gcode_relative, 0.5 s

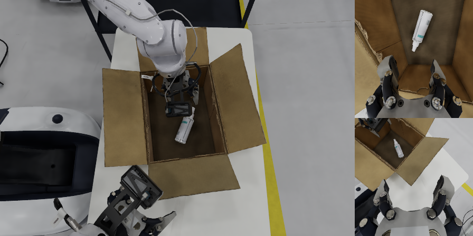R 431 -189 292, 51 50 -70, 70 -72 0, 107. L 517 99 152, 23 -23 -95, -96 9 -25, 75. Camera 482 -195 813, 1 33 -94, 100 -4 0

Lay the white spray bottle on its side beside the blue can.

T2 G91 G1 X2.6 Y-32.2 Z-34.6 A2.8 B-0.1 C-6.9 S76.3
